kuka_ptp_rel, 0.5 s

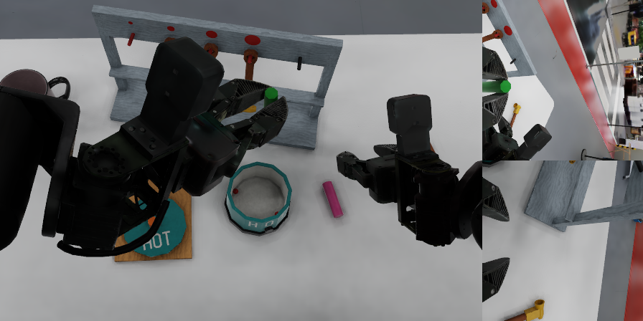R joints -46 -63 65 -112 -93 29 -41, 509 -233 90, 64 11 -76, 18 -98 1, 49. L joints -61 44 -54 -133 100 44 47, 451 -54 359, 64 -62 -45, -69 -72 0, 15. Camera 147 2 865, 41 -4 -91, -2 -100 3

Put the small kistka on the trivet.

R: PTP_REL {A1 -3.69, A2 -1.64, A3 0.10, A4 11.08, A5 3.36, A6 6.34, A7 16.48}
R: GRIP(49.0)
L: GRIP(0.0)
